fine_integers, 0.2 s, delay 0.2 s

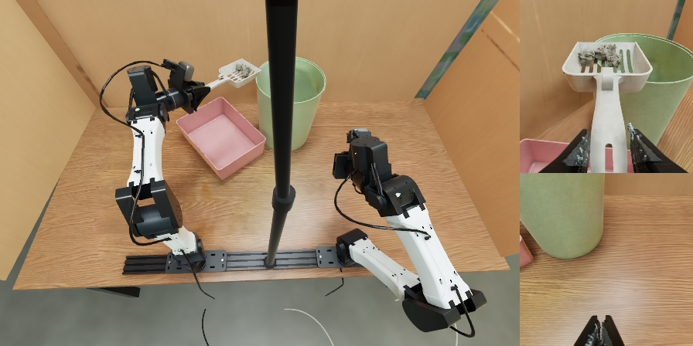R 222 -211 310, 82 0 -57, 0 -100 -1, 0. L 433 196 384, 65 -73 -20, -74 -67 5, 21. Camera -189 48 909, 51 -2 -86, -3 -100 0
22223,-21081,30975,-27804,82,-14502,0,43279,19579,38386,19270,-8012,15266,2121

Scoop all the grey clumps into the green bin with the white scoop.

22364,-21014,30825,-27886,56,-14389,30,45578,12738,39051,19654,-8806,14868,0
